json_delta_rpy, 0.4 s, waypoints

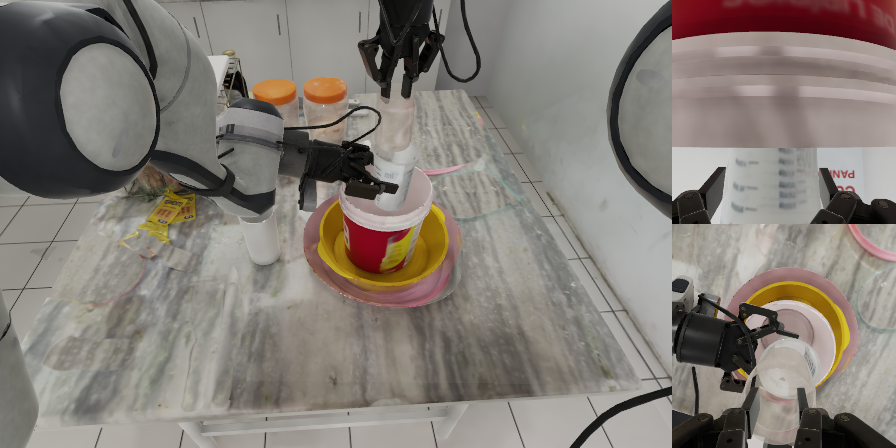R 604 -85 409, -1 1 -100, 38 -93 -1, 35. L 599 -94 236, 8 -95 -30, 100 9 -1, 78. Camera -4 0 717, 70 2 -72, 2 -100 -1

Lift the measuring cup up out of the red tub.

{"right": {"position": {"x": -13.7, "y": -61.6, "z": 33.9}, "rotation": {"roll": -0.7, "pitch": -0.2, "yaw": -3.3}, "grip": 0.85}, "left": {"position": {"x": 1.1, "y": 3.4, "z": -3.8}, "rotation": {"roll": 0.2, "pitch": 0.1, "yaw": 0.2}, "grip": 0.43}}
